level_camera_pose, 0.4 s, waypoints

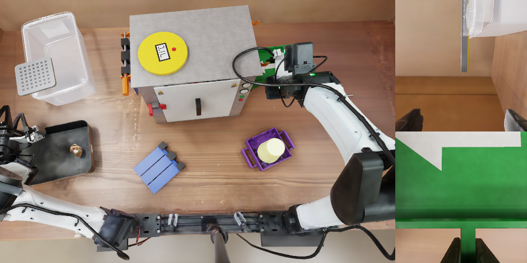R 244 663 358, 0 88 48, 99 -6 11, 8. L -591 671 271, -6 1 100, 1 100 -1, 57. Camera 783, -1 96 30, 100 1 0
R561666340500588548599494511008 L352668318494501600501600499057

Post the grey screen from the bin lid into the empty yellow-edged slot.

R561666340500588547599494510000 L356669323499501600501600499056
